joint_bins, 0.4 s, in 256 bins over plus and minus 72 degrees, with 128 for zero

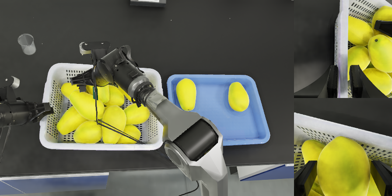R joints 36 124 -101 1 53 20, 402 8 102, 31 20 -93, 30 -95 -10, 67. L joints -6 87 -40 -59 35 33, 302 150 105, 38 -53 -75, -3 -82 57, 15. Camera -3 -1 859, 42 -17 -89, -6 -99 16

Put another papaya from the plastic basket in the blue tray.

126 121 123 128 143 126 125 128 128 128 128 128 127 0
